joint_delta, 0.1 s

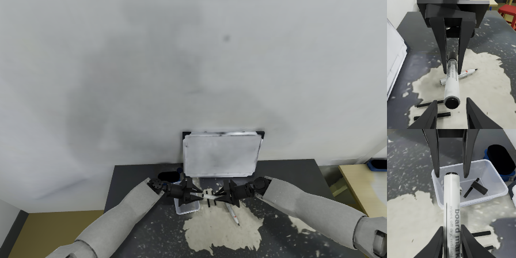R joints -35 -38 79 68 -29 13 40, 490 -53 149, 0 84 -55, 100 0 0, 18. L joints 18 28 -48 -65 16 -16 55, 491 22 168, 1 -93 -37, -100 -1 0, 30. Torso joints -30. Base. Camera 161 62 1001, 65 0 -76, 1 -100 2

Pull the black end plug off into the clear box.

R500500498500499499499482 L500499500501500497503470 B500500500
